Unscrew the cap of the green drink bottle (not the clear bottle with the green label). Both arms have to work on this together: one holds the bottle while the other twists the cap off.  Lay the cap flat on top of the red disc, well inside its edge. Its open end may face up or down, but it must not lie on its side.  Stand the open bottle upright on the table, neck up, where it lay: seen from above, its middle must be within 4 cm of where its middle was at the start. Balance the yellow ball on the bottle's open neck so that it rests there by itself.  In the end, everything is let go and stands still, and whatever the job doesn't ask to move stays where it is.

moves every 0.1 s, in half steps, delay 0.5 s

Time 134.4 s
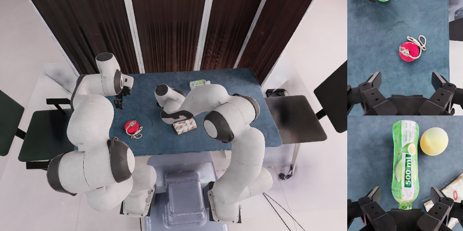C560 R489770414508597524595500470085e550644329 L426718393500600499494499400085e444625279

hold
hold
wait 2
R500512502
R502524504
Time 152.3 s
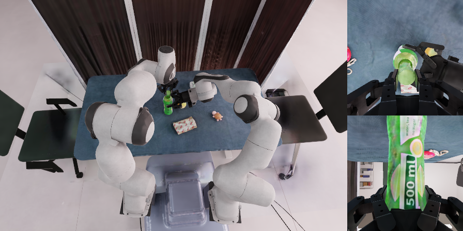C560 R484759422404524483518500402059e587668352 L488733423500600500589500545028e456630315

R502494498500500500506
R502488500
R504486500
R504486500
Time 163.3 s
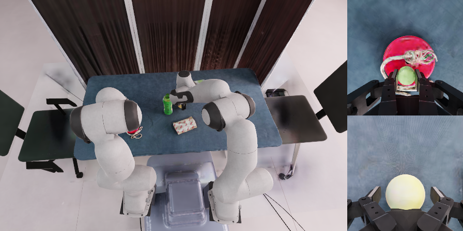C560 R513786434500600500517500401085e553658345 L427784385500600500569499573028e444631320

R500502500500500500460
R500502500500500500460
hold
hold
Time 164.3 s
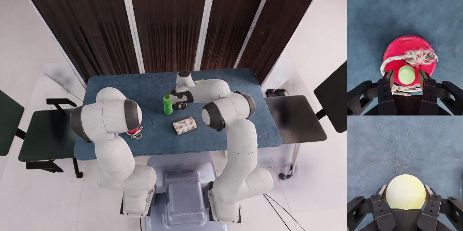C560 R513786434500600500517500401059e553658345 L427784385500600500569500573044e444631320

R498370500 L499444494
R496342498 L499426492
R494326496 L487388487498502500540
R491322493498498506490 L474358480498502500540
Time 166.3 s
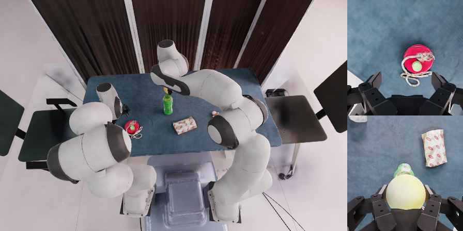C560 R490724421502600500518500402059e553638322 L416755383500600500567500574085e441625289

R481508514
R481508512
R483508511
R485508507
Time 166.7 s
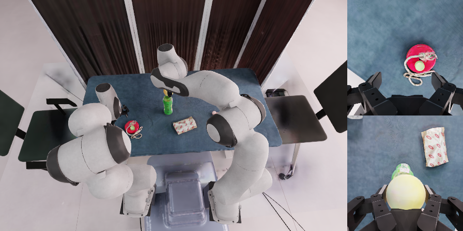C560 R490730421502600499518499402059e552639324 L415754381500600500569500573085e441625288

R488506505 L498502502
R490502503 L498502502
R492498501
R494496501
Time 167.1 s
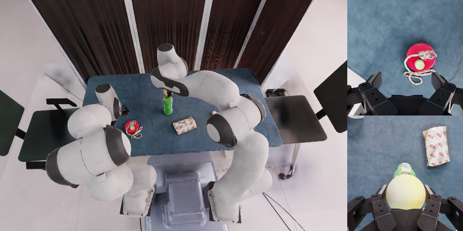C560 R489730422502600500518500402059e552640324 L415754381500600500569500573085e441625287

R498496500
hold
hold
R502500496
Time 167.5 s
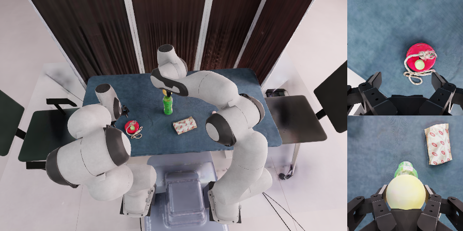C560 R488731423500600500517500401059e552640325 L415754381500600500569500573085e441625287

R502500496
R502500496
R504500496
R504500496
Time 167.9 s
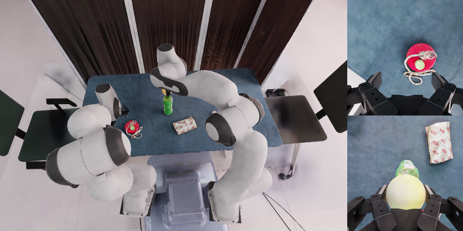C560 R487731423499600500517500401059e552641325 L415754381500600500569500573085e441625287

R502500498
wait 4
R502504500
R502506498
R502510498
R500514498
R500516498 L500500504
R500518498 L500500504
R500514498
R500510498
R500508500
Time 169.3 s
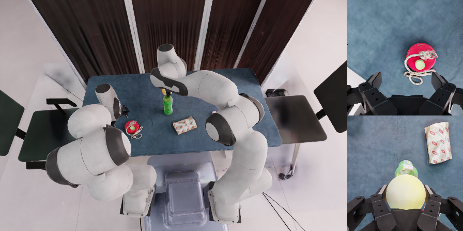C560 R487731423500600499517499401059e551641325 L415754381500600500569500573085e441625287

R500506500
R500506500
R500506500
R500504500
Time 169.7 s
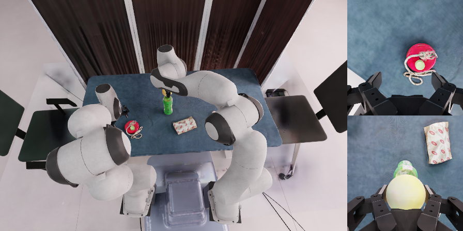C560 R487733423500600498517498401059e551641326 L415754381500600500569500573085e441625287

hold
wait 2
R504496498
R504496498
R504496498
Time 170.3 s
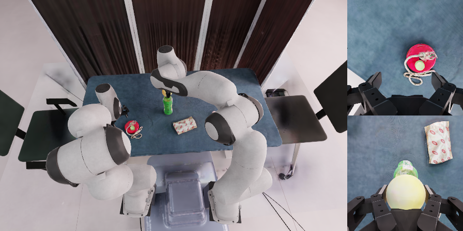C560 R487734423500600499517499401059e551641326 L415754381500600500569500573085e441625287

R504496498
R504496498
R504496498
R504496498
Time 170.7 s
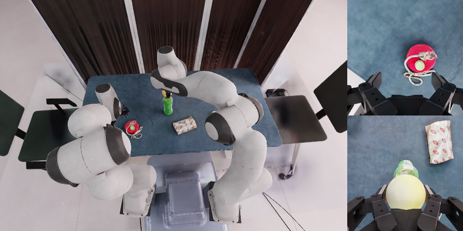C560 R487734423499600499517500402059e551641326 L415754381500600500569500573085e441625287

R504498498
R504498498
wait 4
R500500502500500498526
R500500502500500498526
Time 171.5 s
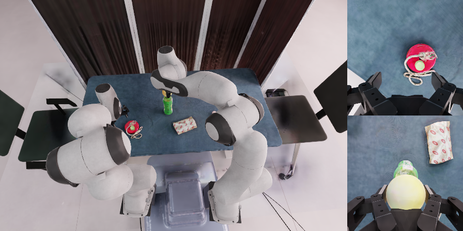C560 R487733423500600500517500402059e552641325 L415754381500600500569500573085e441625287

R500500502500500498526
R500500502500500498519
R500500502500500498506
hold
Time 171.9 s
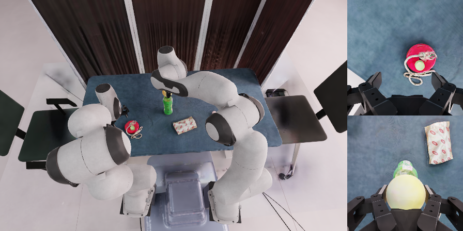C560 R488733422500600500517500402059e552641325 L415754381500600500569500573085e441625287

hold
hold
hold
hold
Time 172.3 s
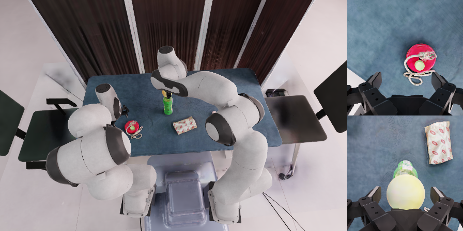C560 R488733422500600500517500402085e552641325 L415754381500600500569500573085e441625287

hold
hold
R498490500
R500480502
R500466502
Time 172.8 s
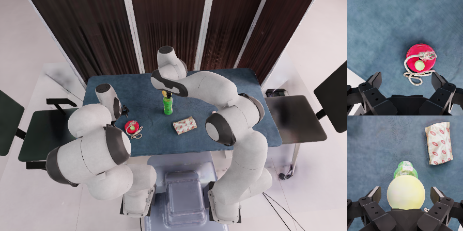C560 R488733423500600500518500402085e552641325 L415754381500600500569500573085e441625287

R500456502
R502438498
R502422494
R514414473
R526410452
R527428446
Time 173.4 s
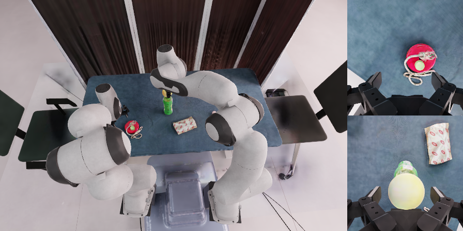C560 R487731423500600500518500402085e552640325 L415754381500600500569500573085e441625287

R525448446
R518476457
R511498469496500506500
R506510478495500508500
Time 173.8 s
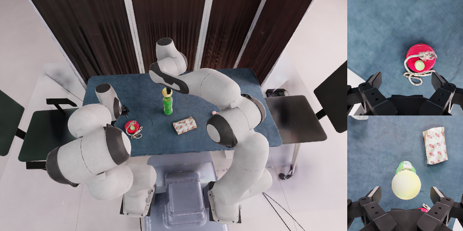C560 R488721422502600500518500402085e552639323 L415754381500600500569500573085e441625287

R503512484495500508500
R501510486495500508500
R501506488497500508500
R501502492500500506500
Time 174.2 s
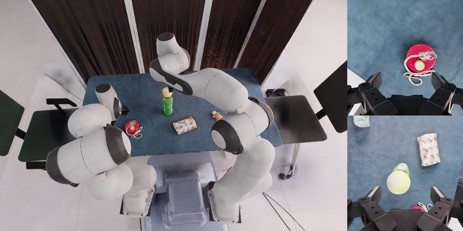C560 R492711417503600502518501402085e555635316 L415754381500600500569500573085e441625287

R500500494
R498498496
R496498496
hold
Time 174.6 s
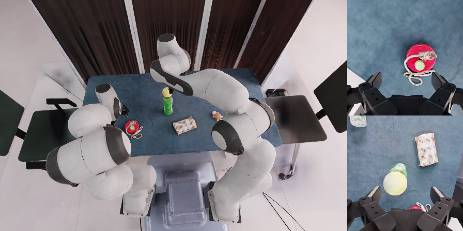C560 R492712416503600500517500402085e555634316 L415754381500600500569500573085e441625287

hold
R496502502
R498502502
hold
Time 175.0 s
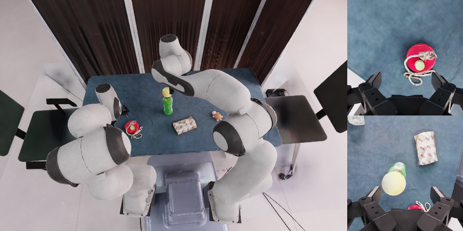C560 R492712415500600500517500401085e556633314 L415754381500600500569500573085e441625287

R500502504
R500502504
hold
hold
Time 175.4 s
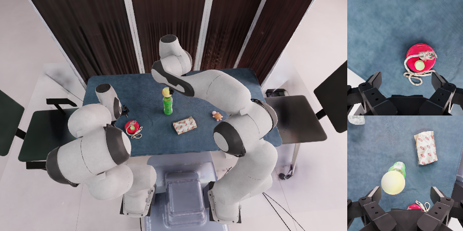C560 R492712415500600500517500402085e556633314 L415754381500600500569500573085e441625287

hold
hold
hold
hold
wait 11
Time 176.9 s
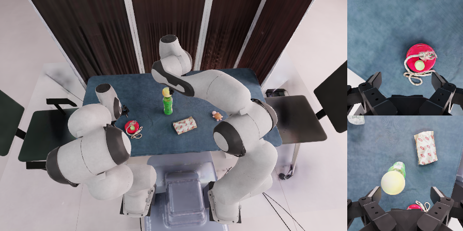C560 R492712415500600500517500402085e556633314 L415754381500600500569500573085e441625287

hold
hold
hold
hold
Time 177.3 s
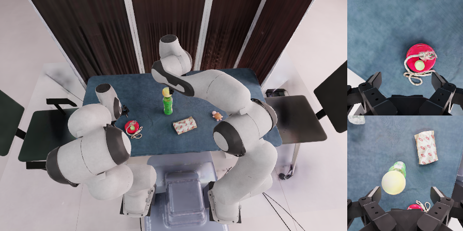C560 R492712415500600500517500402085e556633314 L415754381500600500569500573085e441625287

done
